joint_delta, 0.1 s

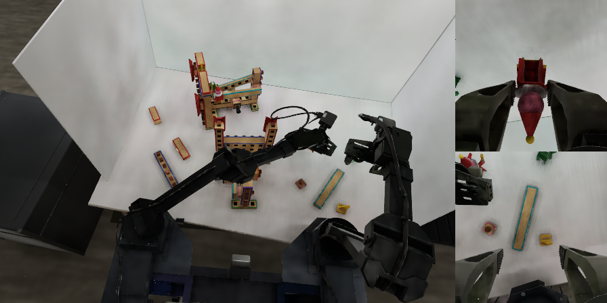R joints -21 -32 43 1 68 -1, 214 -358 246, 16 -6 -99, -35 -94 0, 66. L joints -60 64 -56 17 57 -37, 388 -277 81, 43 -24 -87, 50 86 1, 34. Camera -197 31 996, 50 3 -87, 7 -100 1

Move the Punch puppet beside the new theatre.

R503504482506494492501 L494493496507489487466
